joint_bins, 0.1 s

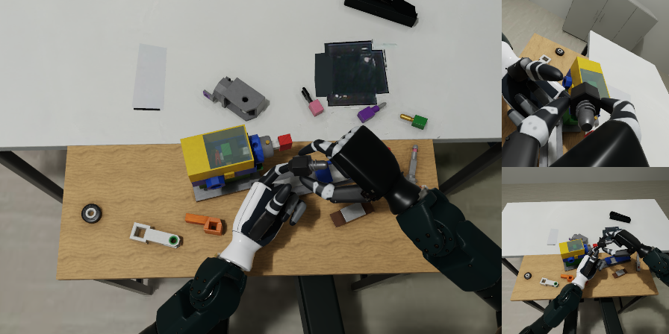R joints -37 -40 32 -23 -6 20 4, 420 -36 246, 11 93 -35, 88 8 47, 29, tips 8 71 188, 24 120 186, 7 87 132, -14 98 127, -34 112 121. L joints -19 8 -41 -22 -58 5 38, 405 -21 226, 45 -48 75, 78 -19 -59, 48, tips 9 93 188, -1 145 196, 15 94 146, 37 102 140, 57 114 131. Camera 180 39 1017, 29 0 -96, 1 -100 0

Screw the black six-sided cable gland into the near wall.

128 128 128 128 128 128 128 0 128 128 128 128 128 128 128 128 128 128 128 128 128 128 128 125 126 129 129 127 130 130 123 128 128 128 128 128 128 128 128 128 128 128 128 128 128 128
